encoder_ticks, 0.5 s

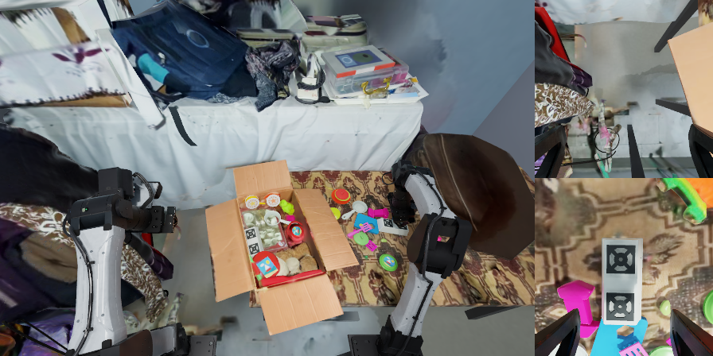R joints -13 123 109 -74 17 84, 403 -452 99, -3 -29 -96, -99 13 0, 70. L joints 13 78 97 -84 6 12, 276 356 294, 45 0 -89, 0 -100 0, 98. Camera -67 44 882, 65 0 -76, -1 -100 0
1901,3452,3291,1205,2239,3006,70,2201,2931,3155,1094,2117,2182,98

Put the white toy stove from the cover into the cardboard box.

1895,3468,3279,1219,2264,3017,70,2201,2931,3155,1094,2117,2182,98
